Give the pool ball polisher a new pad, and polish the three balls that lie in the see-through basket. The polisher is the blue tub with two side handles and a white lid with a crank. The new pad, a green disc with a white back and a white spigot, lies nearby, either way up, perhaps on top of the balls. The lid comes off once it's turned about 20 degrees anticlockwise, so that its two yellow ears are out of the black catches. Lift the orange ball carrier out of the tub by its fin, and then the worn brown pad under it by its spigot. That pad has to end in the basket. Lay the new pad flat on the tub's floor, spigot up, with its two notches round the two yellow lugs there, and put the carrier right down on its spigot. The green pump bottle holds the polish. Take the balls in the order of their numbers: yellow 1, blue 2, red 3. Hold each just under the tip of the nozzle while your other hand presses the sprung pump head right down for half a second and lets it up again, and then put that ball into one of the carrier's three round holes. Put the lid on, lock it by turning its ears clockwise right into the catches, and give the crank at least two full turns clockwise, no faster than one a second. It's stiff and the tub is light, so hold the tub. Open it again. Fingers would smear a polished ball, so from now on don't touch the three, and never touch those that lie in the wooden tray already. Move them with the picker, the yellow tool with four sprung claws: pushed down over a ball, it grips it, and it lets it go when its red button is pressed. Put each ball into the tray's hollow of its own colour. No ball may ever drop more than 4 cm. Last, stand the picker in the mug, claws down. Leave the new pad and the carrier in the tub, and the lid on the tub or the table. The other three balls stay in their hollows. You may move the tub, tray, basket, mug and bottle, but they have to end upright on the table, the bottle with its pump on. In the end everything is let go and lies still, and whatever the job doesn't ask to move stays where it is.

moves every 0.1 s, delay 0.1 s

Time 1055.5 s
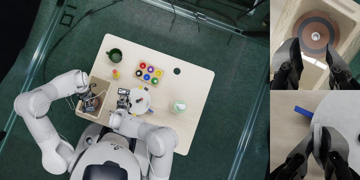C585 R484858272512583555598500479009e527747221 L428856264509588454402501482034e392736259

R501505500
R502507500
R503506500
R502506500
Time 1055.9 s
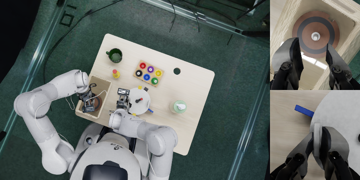C585 R484860272511583555598500479009e527748222 L428856264509588454402501482034e392736259

R502506500
R502507500
R503505500e502507503
R503505500e502507503
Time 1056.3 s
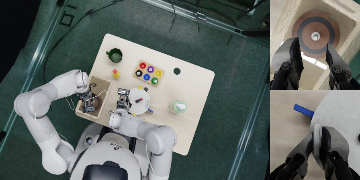C585 R484862272512583555598500479009e527749223 L428856264509588454402501482034e392736259

R502506500
R501507500
R501506500
R501504499
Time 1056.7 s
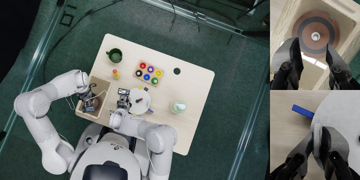C585 R484863273512583555598500479009e527751223 L428856264509588454402501482034e392736259

R501503498
R502503498
R502503498
R502503498
R502503498
R502503498
R501502498
R501502498
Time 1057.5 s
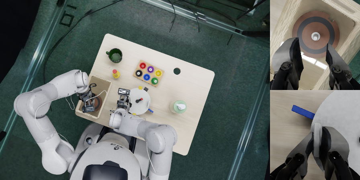C585 R484864273512583555598500479009e527751224 L428856264509588454402501482034e392736259

R501502498
R501501498
R501501498
R501502498
R501502498
R501501498
R501497503499498499492
R502492508500497499492
R504478520501496500492
R505465531502494500492
R507453527504496501492
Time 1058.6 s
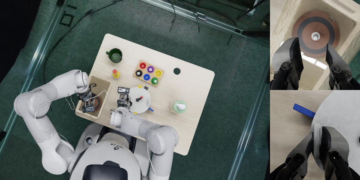C585 R484862274509584553599499484009e528749223 L428856264509588454402501482034e392736259

R505450514504499501492
R503465491503501501492
R501479478503502501492
R500492479e498485489
